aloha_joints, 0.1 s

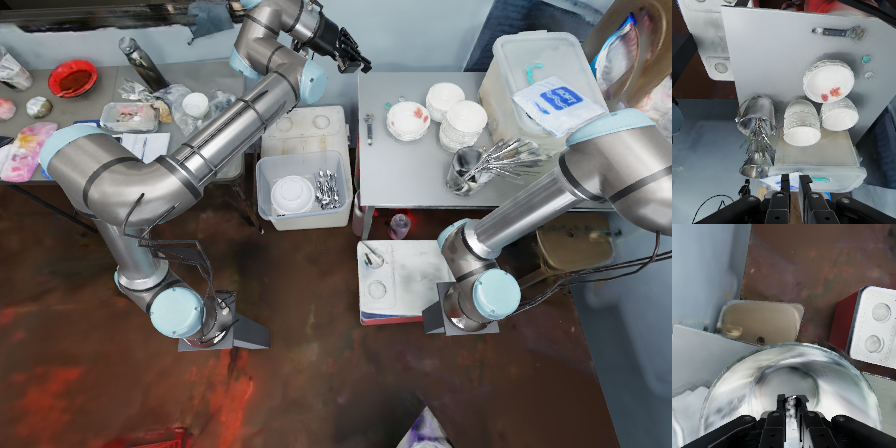R joints 17 -68 86 -109 -86 -83, 327 -965 168, 6 2 -100, -17 99 1, 12. L joints 49 -70 74 -131 -126 37, 552 -101 434, -1 -77 -64, 100 0 -1, 12. Camera -142 7 1076, 38 -1 -92, -6 -100 -1
[0.862, -1.227, 1.283, -2.279, -2.197, 0.648, 0.13, 0.291, -1.180, 1.506, -1.905, -1.509, -1.448, 0.14]

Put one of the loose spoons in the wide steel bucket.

[0.862, -1.227, 1.283, -2.279, -2.197, 0.648, 0.14, 0.287, -1.176, 1.550, -1.952, -1.497, -1.452, 0.00]
